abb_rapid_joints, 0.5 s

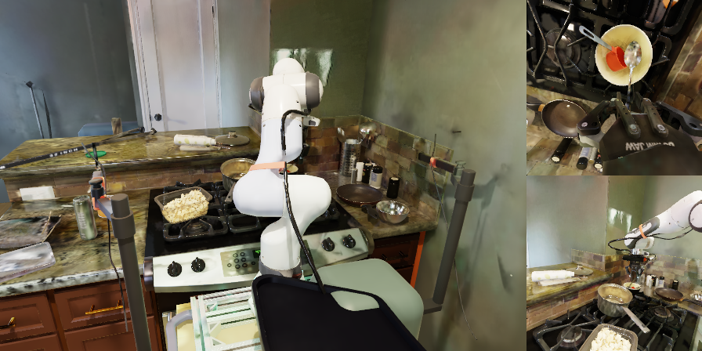R joints -15 29 -12 -87 6 115 47, 625 -285 140, -2 0 -100, 97 25 -2, 35. Camera -775 261 653, 90 -24 -37, -26 -97 0
MoveAbsJ [-14.8,28.8,-12.0,-87.3,6.2,115.0,47.2], vmax, fine, tool0;
g_MoveTo 34.7;

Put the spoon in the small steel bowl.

MoveAbsJ [-15.1,28.7,-11.3,-88.7,6.5,117.4,46.8], vmax, fine, tool0;
